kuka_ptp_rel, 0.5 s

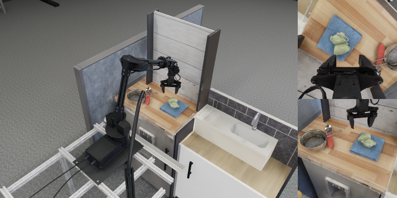R joints -2 19 7 5 64 -41, 351 -9 89, 0 1 -100, -57 82 1, 55. Camera -513 -596 902, 59 49 -64, 64 -77 0

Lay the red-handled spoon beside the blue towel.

PTP_REL {A1 11.46, A2 2.05, A3 0.42, A4 0.10, A5 -3.01, A6 11.93}
GRIP(55.9)
